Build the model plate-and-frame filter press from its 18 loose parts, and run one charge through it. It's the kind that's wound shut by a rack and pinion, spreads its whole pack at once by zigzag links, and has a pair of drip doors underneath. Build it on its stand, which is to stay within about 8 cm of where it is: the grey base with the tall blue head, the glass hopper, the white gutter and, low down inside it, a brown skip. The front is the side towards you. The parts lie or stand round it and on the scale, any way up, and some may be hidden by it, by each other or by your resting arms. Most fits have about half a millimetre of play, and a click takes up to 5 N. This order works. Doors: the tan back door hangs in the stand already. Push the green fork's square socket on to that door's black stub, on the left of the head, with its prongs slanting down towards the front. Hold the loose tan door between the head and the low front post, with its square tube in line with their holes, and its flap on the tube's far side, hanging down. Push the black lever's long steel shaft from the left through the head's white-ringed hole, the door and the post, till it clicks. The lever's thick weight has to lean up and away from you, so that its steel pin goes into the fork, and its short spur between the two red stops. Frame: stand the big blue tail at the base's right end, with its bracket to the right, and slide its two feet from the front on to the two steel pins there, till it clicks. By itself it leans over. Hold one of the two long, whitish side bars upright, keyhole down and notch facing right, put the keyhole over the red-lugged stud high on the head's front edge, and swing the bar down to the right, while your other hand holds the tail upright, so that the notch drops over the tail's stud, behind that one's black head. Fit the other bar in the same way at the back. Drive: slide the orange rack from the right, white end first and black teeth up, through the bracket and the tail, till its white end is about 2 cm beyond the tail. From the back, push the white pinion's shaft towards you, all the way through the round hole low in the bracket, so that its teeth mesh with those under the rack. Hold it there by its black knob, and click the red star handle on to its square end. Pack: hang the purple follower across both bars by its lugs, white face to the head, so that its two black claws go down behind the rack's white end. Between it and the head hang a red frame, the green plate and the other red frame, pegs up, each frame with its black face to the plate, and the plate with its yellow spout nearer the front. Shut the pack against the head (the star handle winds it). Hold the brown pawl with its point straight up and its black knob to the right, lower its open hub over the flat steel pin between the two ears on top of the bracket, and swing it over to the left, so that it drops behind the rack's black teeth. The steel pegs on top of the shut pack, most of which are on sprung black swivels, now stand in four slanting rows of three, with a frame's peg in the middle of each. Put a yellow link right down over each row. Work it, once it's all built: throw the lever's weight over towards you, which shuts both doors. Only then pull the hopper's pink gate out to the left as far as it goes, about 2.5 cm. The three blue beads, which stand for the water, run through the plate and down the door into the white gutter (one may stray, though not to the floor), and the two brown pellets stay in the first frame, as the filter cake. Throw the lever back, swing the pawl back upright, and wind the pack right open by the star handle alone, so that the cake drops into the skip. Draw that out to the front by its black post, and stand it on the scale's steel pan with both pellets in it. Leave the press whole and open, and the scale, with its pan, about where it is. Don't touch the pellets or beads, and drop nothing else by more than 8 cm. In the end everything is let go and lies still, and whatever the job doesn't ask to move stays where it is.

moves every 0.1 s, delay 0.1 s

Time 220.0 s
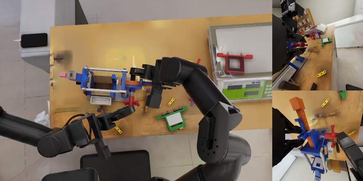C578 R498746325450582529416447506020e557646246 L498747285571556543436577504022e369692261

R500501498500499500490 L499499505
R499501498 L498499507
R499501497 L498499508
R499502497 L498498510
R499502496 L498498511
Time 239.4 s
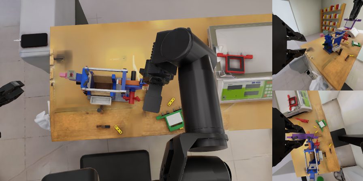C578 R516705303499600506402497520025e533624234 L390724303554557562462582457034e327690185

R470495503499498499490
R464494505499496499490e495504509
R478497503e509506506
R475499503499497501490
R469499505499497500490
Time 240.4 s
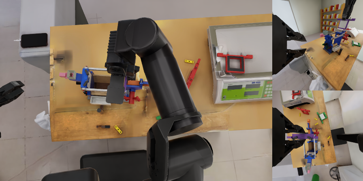C578 R489703308499600503401499512025e526628244 L390724303554557562462582457034e327690185

R479506507499497499490e499515519
R485503504
R489506503499498501490
R493508504
R494509503499498499490
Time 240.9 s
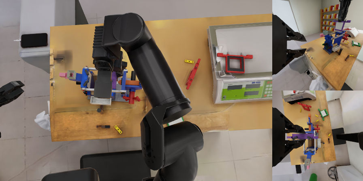C578 R481706311500600501400500508025e524634251 L390724303554557562462582457034e327690185

R495507502e506510509
R497504501e511510508
R496503499
R498505499
R499506499
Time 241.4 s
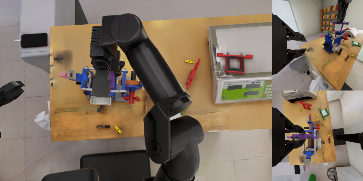C578 R479709312501600500400501507025e526637254 L390724303554557562462582457034e327690185

R500506499
R500505500e508506503
R500503500e508506503
R498501498
hold
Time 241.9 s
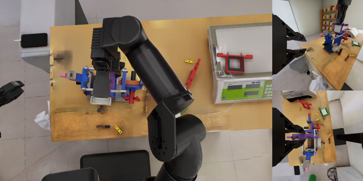C578 R479711312501600500400501507025e528638255 L390724303554557562462582457034e327690185

hold
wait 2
R501501497506500500490
R502503494511500499490
R501501493507499499490
R501502496
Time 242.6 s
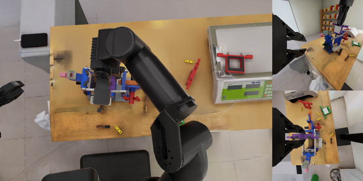C578 R479713311501600509400500507025e530634250 L390724303554557562462582457034e327690185

R501505499e508504501
R501504498e509504501
R499505498
R499505500498500501490
R499506501497500501490
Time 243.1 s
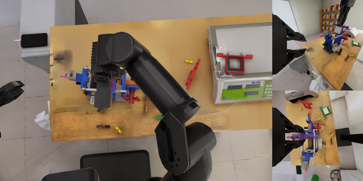C578 R479714310501600509400500506025e532635250 L390724303554557562462582457034e327690185

R500506502497500500490
R500504501
hold
hold
hold
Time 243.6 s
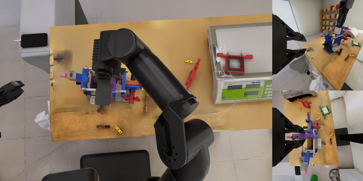C578 R480716311501600507400500507025e532637252 L390724303554557562462582457034e327690185

R500506502496500500490
R500511505492500501490
R500516505494500501490
R500515502
R499511500
R500509500
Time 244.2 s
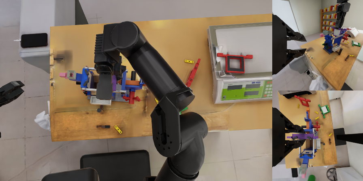C578 R479721312500600500400500506025e530642257 L390724303554557562462582457034e327690185

R501508500e506506503
R502506500e508506503
R502505499
R503505499
R503505500
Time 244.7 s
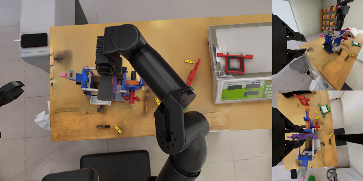C578 R480724312500600499400500506025e532643258 L390724303554557562462582457034e327690185

R503503500
R502502500
hold
hold
R501502500
R501503500
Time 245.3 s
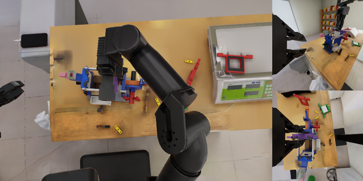C578 R481725312500600499400500506025e533644258 L390724303554557562462582457034e327690185

R501504500
R501504500
R500505500
R500505500
R500506499
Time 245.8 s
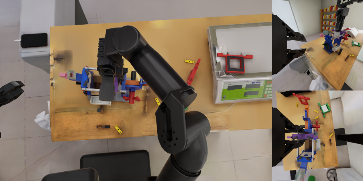C578 R481727312500600500400500506025e533644258 L390724303554557562462582457034e327690185

R500506499
R501504500
hold
hold
hold
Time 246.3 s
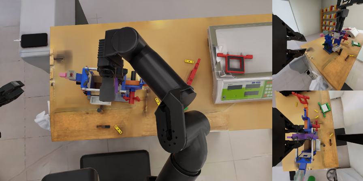C578 R481728312500600499400500506025e533644259 L390724303554557562462582457034e327690185

R501502500
R500505500
R500505500
R500505499
R500506499
R500505499
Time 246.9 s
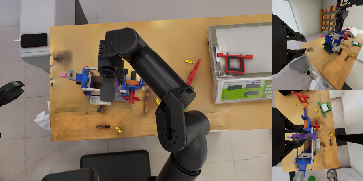C578 R481730312500600500400500506025e533645259 L390724303554557562462582457034e327690185

R500503500500501500514
R500501500500501500512
R500500500500500500510
hold
hold
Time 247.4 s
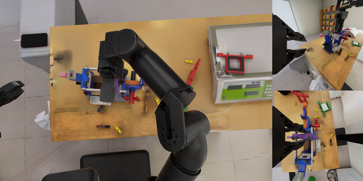C578 R481731312500600500400500507035e533645259 L390724303554557562462582457034e327690185

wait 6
R500488500
R500477500
R502473498498507502500
R504476495496514503500
R515485493495517504495
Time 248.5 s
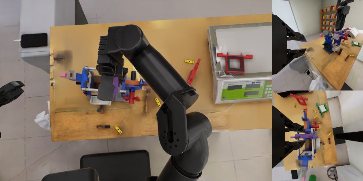C578 R481723310498600497401498513035e535643257 L390724303554557562462582457034e327690185

R521491489495516505495
R529500486494516505500
R531505484494516506500
R532510484494515506500e541508480
R532512484495514506500e540512481
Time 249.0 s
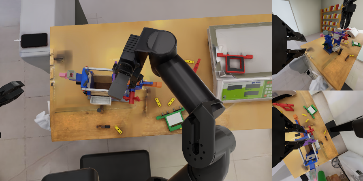C578 R492722305486598489409492541031e548642249 L390724303554557562462582457034e327690185

R525512487496510505500
R524513487496509505500
R526516486495510505500
R528517486495511505500
R526518487495511506500
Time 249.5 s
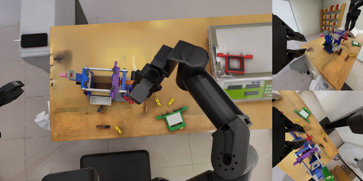C578 R506729298475595484420488559031e564648240 L390724303554557562462582457034e327690185

R526519487495510506500
R527521486495510506500
R526521486495510507500e528529479
R525522486495510507500e526532478
R523522486495510507500
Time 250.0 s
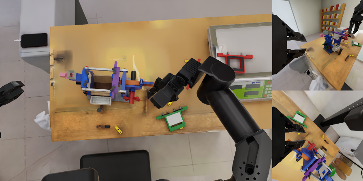C578 R520739291462591482433486573031e577659231 L390724303554557562462582457034e327690185

R521523486494510507500
R521524486494511508500
R519522489495509506500
R516523489494510508500
R514523489494510509500
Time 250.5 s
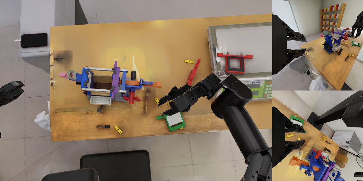C578 R530750285448583481448486584031e586674221 L390724303554557562462582457034e327690185

R511520490494508507500
R505515493495507506500
R503515494495507506500e502512494
R503516494495507506500
R502511496497506505500
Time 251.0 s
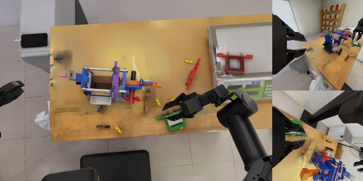C578 R534759281436574482462490592031e589684216 L390724303554557562462582457034e327690185

R499509496498503503500
R498507497e501507498
R495506498
R495505498499501501500
R495505499
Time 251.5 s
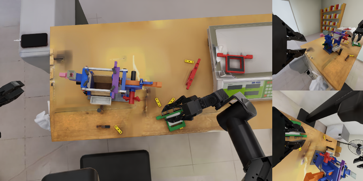C578 R533763279432571483466490594031e589687216 L390724303554557562462582457034e327690185

R496505498
R496504498
R498503499
hold
hold
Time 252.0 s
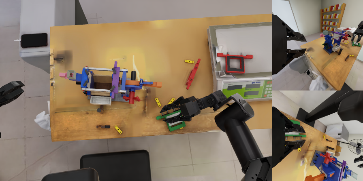C578 R531765279431571483467491594031e589689215 L390724303554557562462582457034e327690185

hold
hold
R495506497
R491511496
R490510496
R491507498
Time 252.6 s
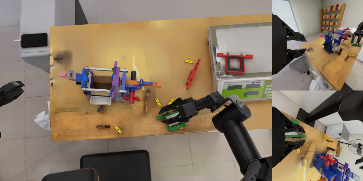C578 R529768278432571482467491594031e589692214 L390724303554557562462582457034e327690185

R493506499e500515496
R493505500
R494504499
R495504500
R497502500
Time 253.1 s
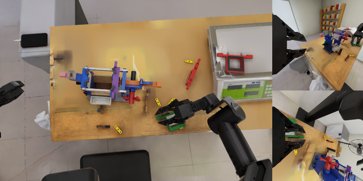C578 R526771277432571483467491594031e589698212 L390724303554557562462582457034e327690185

R496502500e500500501
R496503500
R497503500
R498501500500500501469
R499500500500500501469
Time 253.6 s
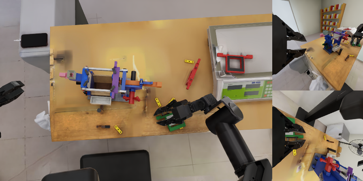C578 R525772277431571482467491594027e589699212 L390724303554557562462582457034e327690185

R500500501500500500478
R500500501500500500486
R500500500500500500486
R500500500500500500486
hold
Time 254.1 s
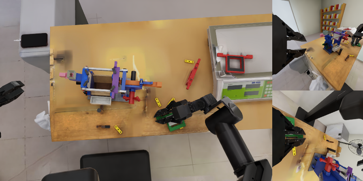C578 R525772277431570482467491594015e589699212 L390724303554557562462582457034e327690186

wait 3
R500488500 L505491499493497498488
R500476500 L510483498486493497488
R498474497507498501490e496427520 L519469497486492497491
R495481492513497503490e493441510 L523463496486492498500
R494483490514498505490 L524461496488493498500
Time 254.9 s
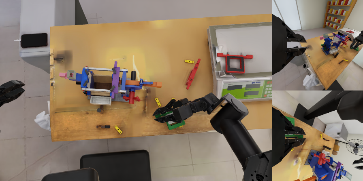C578 R522763277428569488467482592015e588681217 L394717302550567555472572437023e327688190

R492482493514498505490 L524462497490494499500
R493485495510498504490 L519469498493495499500
R491484497510498504490 L519469498493495499500
R488482498513498505490 L519468496491493499500
R489483498511498505490 L520468497493494500500
